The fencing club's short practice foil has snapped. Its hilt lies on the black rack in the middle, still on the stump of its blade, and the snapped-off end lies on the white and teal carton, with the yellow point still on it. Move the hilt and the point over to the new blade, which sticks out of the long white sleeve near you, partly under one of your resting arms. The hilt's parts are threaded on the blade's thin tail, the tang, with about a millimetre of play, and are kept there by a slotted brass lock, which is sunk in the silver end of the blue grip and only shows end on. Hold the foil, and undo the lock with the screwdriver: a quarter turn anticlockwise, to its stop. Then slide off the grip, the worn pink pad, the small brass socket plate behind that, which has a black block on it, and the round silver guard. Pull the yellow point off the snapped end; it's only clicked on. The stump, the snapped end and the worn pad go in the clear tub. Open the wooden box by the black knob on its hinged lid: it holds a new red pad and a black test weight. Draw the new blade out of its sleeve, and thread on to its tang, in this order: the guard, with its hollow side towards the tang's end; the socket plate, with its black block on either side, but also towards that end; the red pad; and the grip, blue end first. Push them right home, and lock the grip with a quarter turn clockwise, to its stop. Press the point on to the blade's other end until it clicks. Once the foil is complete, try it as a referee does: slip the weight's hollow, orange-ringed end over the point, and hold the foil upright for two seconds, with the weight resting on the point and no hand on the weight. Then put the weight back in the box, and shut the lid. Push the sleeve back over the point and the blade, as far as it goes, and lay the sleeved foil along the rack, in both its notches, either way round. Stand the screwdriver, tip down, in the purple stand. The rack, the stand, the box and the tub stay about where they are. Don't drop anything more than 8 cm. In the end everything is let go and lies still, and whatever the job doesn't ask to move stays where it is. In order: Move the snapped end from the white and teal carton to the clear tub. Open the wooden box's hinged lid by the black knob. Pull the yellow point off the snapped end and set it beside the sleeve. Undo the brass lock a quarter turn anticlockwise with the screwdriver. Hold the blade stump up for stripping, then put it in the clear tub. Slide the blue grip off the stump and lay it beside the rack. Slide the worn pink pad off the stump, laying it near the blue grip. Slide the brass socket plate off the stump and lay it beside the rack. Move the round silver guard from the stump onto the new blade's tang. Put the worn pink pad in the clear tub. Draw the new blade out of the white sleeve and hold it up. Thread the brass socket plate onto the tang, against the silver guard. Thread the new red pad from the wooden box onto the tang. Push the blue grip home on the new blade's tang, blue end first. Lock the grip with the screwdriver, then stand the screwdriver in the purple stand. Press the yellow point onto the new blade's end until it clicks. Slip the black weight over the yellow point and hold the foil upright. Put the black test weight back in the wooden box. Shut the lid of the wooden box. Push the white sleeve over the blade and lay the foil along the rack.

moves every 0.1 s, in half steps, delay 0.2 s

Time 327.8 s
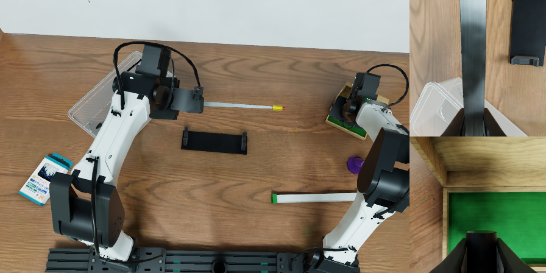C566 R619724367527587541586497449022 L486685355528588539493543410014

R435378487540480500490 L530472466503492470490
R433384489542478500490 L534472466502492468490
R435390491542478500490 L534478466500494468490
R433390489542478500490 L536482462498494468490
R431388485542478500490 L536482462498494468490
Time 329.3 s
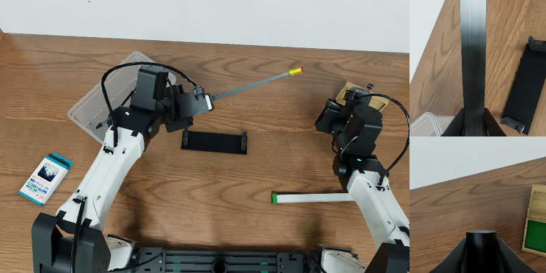C566 R590683353509544589597517482022 L499676349556564553529545415014

R432398469540478502490 L530494462496496468490
R432398467540478504490 L530494464498494468490
R434402467540480504490 L528496465497496470490
R436400463540480504490 L526498463497494470490
R436402461540480504490 L524498467497494470490
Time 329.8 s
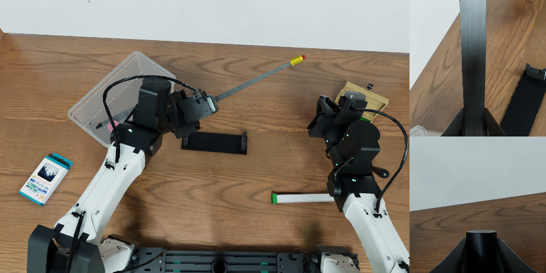C566 R579670348498524597598518497022 L505674346563552558541541419014

R440406461538480504490 L524500467497494472490
R440404459538480504490 L522502469497492472490
R440404457538482504490 L520502469499492472490
R444406459538482504490 L515504471499490472490
R446406457538482504490 L513506473499488472490
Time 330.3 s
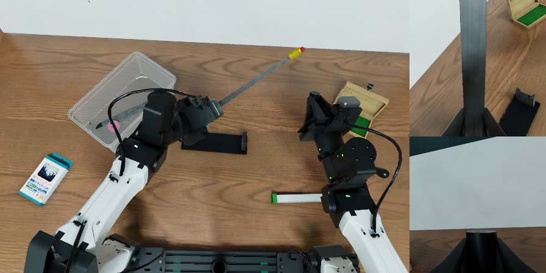C566 R567657343486502599597518514022 L510673343569539560550534420014

R448408455538484504490 L513508475499486472490
R450410454536486502490 L511510475497488474490
R454408458536488502490 L509516480495486476490
R456404460538488502490 L507520482495486478490
R454398460540488502490 L509526484495486478490
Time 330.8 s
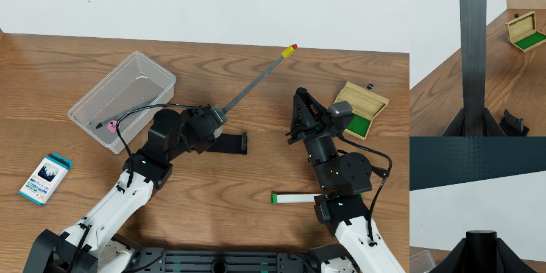C566 R555644337473481594594515530022 L516674339572526564559526423014

R469420472528492501490 L503526488493488484490
R467418472528492501490 L503532490493486484490
R462398464536490504490 L503534488495484482490
R454384458542488506490 L505534486497484480490
R462382470536492504490 L503540486493484480490
